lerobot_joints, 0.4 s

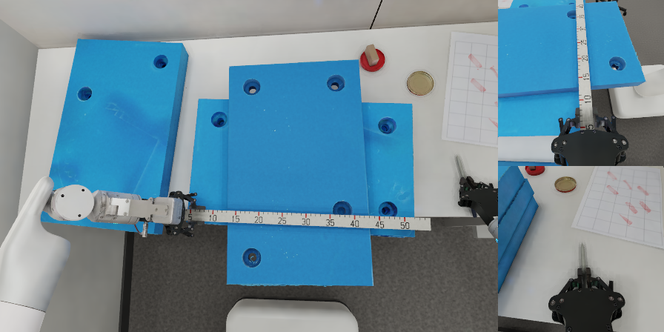R joints 44 53 -75 -56 76 8 6, 584 -423 15, 74 12 -67, 15 -99 -1, 8. L joints -78 41 103 -50 -50 -11 -71, 501 197 148, -3 -69 -72, -100 4 1, 24. Camera 460 4 894, 19 11 -98, 0 -99 -11
{"right_j1.pos": 44.5, "right_j2.pos": 52.7, "right_j3.pos": -74.9, "right_j4.pos": -55.6, "right_j5.pos": 76.2, "right_j6.pos": 8.4, "right_j7.pos": 6.1, "right_grip.pos": 11, "left_j1.pos": -78.3, "left_j2.pos": 40.9, "left_j3.pos": 102.5, "left_j4.pos": -49.7, "left_j5.pos": -50.1, "left_j6.pos": -10.6, "left_j7.pos": -71.2, "left_grip.pos": 34}

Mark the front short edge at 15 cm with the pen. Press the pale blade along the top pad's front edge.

{"right_j1.pos": 47.6, "right_j2.pos": 60.7, "right_j3.pos": -72.7, "right_j4.pos": -67.4, "right_j5.pos": 78.0, "right_j6.pos": 14.7, "right_j7.pos": 2.7, "right_grip.pos": 0, "left_j1.pos": -81.8, "left_j2.pos": 44.9, "left_j3.pos": 102.3, "left_j4.pos": -58.1, "left_j5.pos": -49.8, "left_j6.pos": -5.8, "left_j7.pos": -69.7, "left_grip.pos": 0}
